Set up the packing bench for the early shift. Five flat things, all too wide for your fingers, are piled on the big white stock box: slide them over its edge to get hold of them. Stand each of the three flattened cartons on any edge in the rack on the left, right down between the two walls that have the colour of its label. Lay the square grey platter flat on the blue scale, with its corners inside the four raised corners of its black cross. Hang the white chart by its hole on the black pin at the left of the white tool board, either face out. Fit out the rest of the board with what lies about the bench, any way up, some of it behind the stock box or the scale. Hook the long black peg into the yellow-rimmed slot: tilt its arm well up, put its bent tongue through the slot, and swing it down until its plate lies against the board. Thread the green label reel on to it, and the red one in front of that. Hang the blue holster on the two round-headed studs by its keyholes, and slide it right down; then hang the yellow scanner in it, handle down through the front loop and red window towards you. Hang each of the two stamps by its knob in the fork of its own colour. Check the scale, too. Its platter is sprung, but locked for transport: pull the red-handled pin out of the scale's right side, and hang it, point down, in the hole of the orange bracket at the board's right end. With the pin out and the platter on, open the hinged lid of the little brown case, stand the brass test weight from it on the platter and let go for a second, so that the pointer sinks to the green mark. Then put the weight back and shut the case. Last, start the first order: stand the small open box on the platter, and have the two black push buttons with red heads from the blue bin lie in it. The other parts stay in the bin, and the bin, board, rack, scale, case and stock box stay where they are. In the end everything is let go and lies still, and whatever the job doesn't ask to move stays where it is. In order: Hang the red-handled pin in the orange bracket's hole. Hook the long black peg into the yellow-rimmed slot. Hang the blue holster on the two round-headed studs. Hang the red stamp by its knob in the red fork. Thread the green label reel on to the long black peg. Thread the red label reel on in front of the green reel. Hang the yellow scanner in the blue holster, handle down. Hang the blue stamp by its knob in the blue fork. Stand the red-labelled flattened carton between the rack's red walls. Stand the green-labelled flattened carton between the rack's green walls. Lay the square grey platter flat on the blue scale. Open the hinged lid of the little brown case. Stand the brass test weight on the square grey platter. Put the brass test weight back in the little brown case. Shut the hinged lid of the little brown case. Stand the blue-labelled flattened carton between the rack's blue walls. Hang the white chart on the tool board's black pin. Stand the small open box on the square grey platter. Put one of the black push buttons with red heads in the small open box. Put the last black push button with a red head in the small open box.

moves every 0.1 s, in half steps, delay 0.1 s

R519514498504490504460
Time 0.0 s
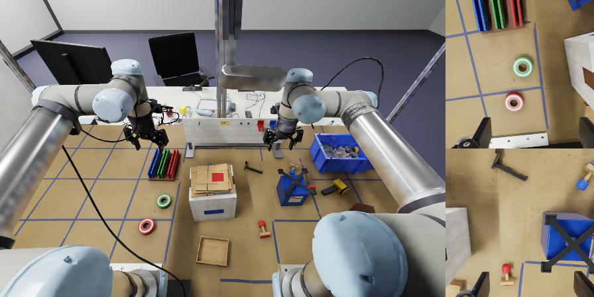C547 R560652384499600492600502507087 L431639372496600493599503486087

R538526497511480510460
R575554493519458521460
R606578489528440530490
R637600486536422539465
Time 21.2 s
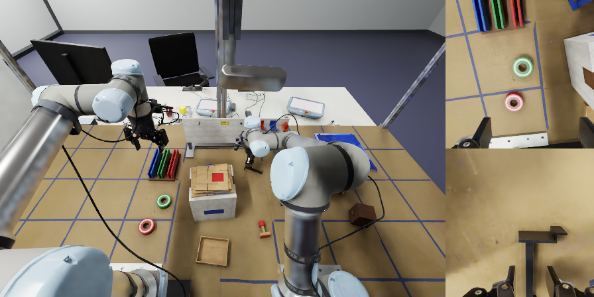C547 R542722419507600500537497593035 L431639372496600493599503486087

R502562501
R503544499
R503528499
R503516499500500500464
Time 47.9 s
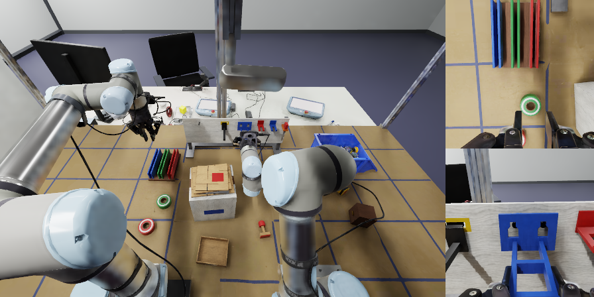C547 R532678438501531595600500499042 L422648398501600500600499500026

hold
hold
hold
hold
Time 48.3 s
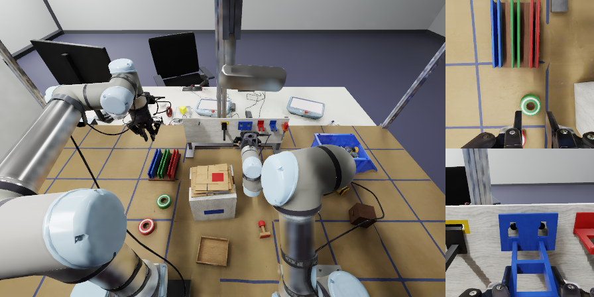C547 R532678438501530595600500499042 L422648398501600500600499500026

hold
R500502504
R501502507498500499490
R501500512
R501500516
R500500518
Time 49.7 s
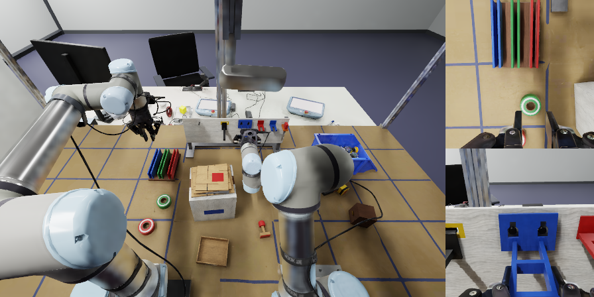C547 R532678443502531595600500498042 L422648398501600500600499500026

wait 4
R499498502
R500498504
R499498506
R500500509
R499504506
R500510504
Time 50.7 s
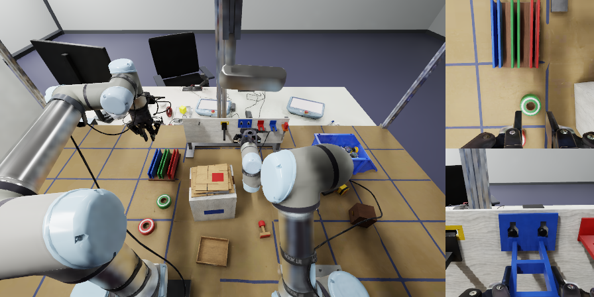C547 R532678444501531595600500499042 L422648398501600500600499500026

R499512502
R500516500
R500516500
R500518500
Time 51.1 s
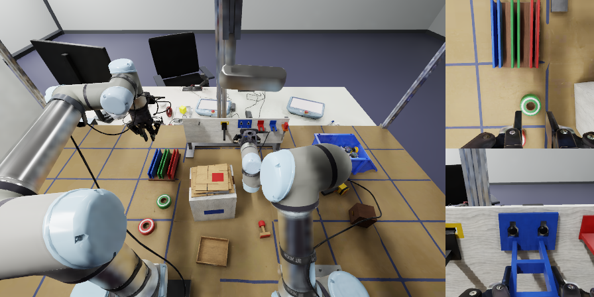C547 R532679444501531595600500499042 L422648398501600500600499500026

R500514500
R500510500
R501506498
hold
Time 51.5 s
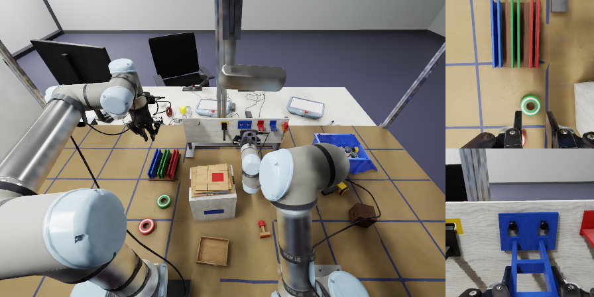C547 R532681444501531595600500499042 L422648398501600500600499500026

hold
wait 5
R500498500500500500516
R500498500500500500516
R500498500500500500516
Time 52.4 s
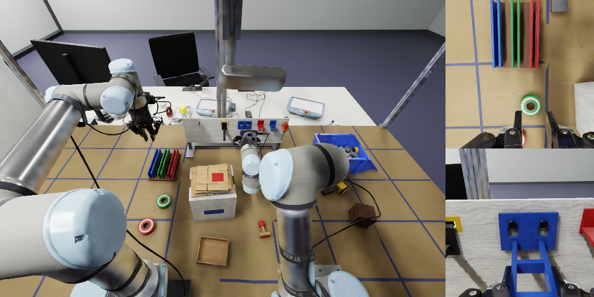C547 R532681444501531595600500499042 L422648398501600500600499500026

R500498500500500500516
R500498500500500500515
hold
hold
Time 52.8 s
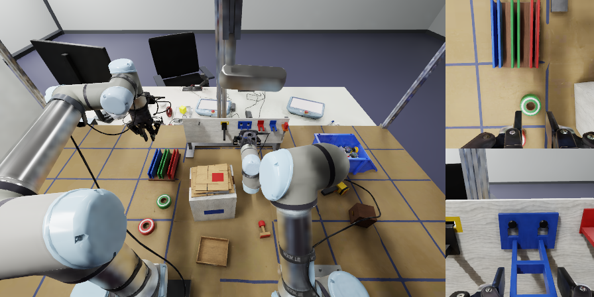C547 R532681444501531595600500499058 L422648398501600500600499500026

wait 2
R499494479
R499486457
R499480426498500504500
R500474403496502507500
R502484389486510524500
R505496384477518540500
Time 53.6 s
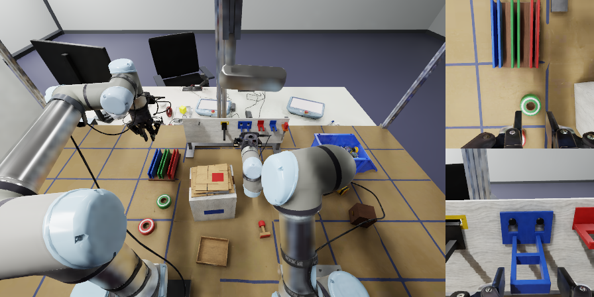C547 R533679438501532595600501498058 L422648398501600500600499500026

R514522370459538571500
R519544360447554596500
R525558349436574613500
R528568344430590621500
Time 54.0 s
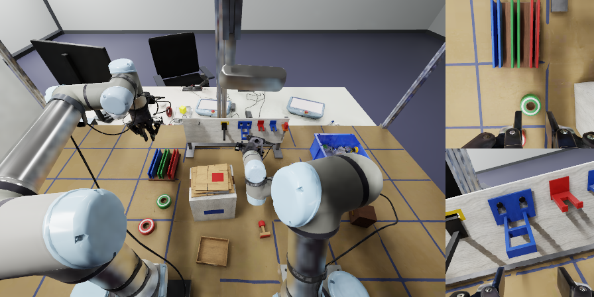C547 R534680422503546589595526484058 L422648398501600500600499500026

R528572339429604619500
R530574338427616613500
R531574336429630605500
R532572335428638598500
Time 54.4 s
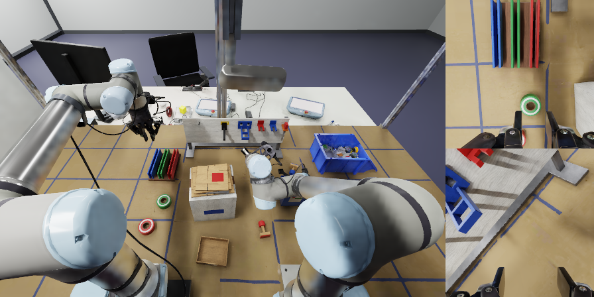C547 R537688404505572569559554440058 L422648398501600500600499500026

R530572334430650586500
R530570334428656576500
R530570334429664560500
R528566337430668550500
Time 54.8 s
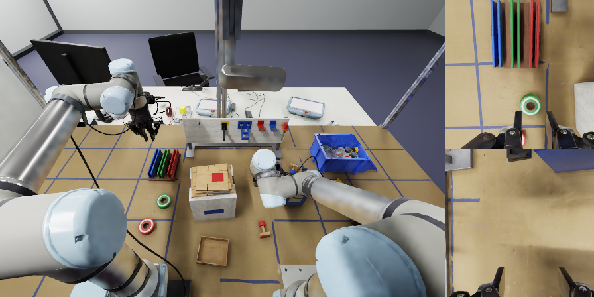C547 R541697384506591541494541409058 L422648398501600500600499500026

R529564340431672535500
R528562342431674521500
R527556350436666508500
R524552360438656498500
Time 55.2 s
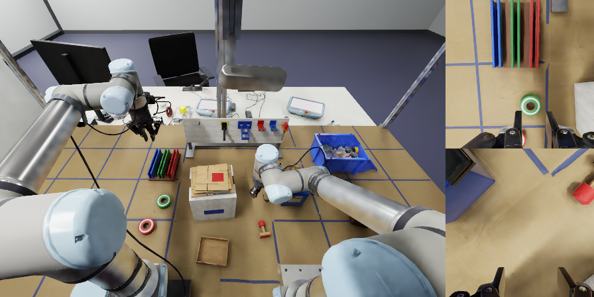C547 R545706365506600507429509430058 L422648398501600500600499500026

R519542386449626494500
R515532413459598493500
R508520444472564493500
R506512467482538495500
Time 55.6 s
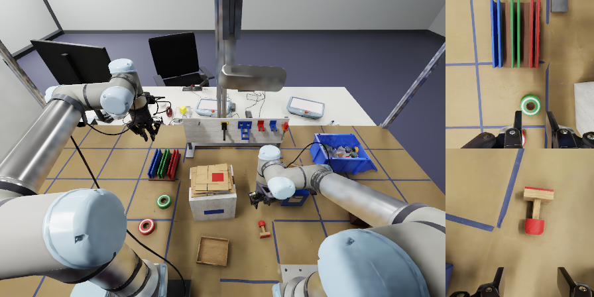C547 R548711350504598481403499478058 L422648398501600500600499500026

R502506483490520497500
R501504494496510498500
hold
hold
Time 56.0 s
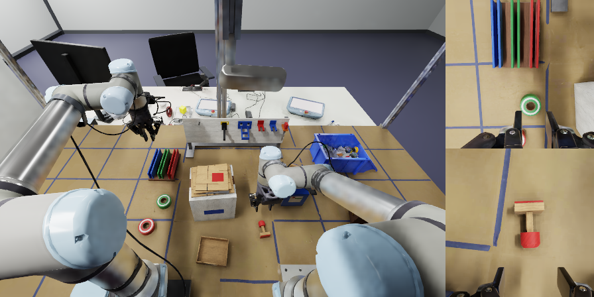C547 R548712346503597476401500489058 L422648398501600500600499500026

hold
hold
hold
hold
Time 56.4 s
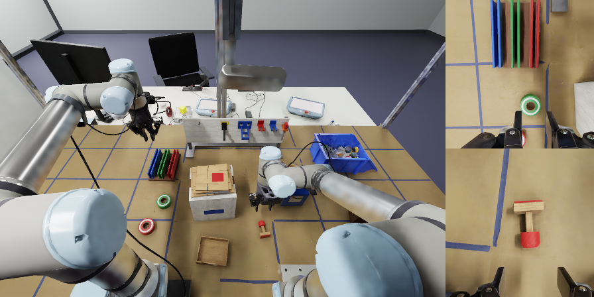C547 R548713347503597476400500491058 L422648398501600500600499500026

R499512488498498499500
R497526476495496497500
R497548461493494496500
R496568451491492495500
R498578452494492495500
R500582455496494496500
